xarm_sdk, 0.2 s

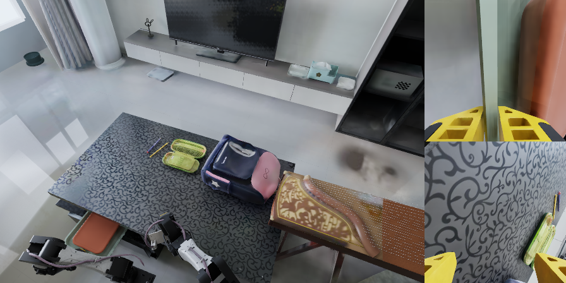R 234 145 122, 47 56 -69, 44 53 73, 62. L 21 597 -168, 61 -1 -79, 79 -6 61, 9. Camera -113 -198 1214, 62 22 -75, 33 -94 0
right.set_servo_cartesian([234.0, 145.1, 121.5, 133.4, 0.0, 140.2])
right.set_gripper_position(559)
left.set_servo_cartesian([21.5, 597.4, -167.7, 142.7, -1.5, 86.8])
left.set_gripper_position(81)

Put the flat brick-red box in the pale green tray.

right.set_servo_cartesian([233.9, 145.1, 121.4, 133.4, 0.1, 140.2])
right.set_gripper_position(563)
left.set_servo_cartesian([70.1, 586.1, -171.8, 141.7, 1.3, 88.3])
left.set_gripper_position(0)
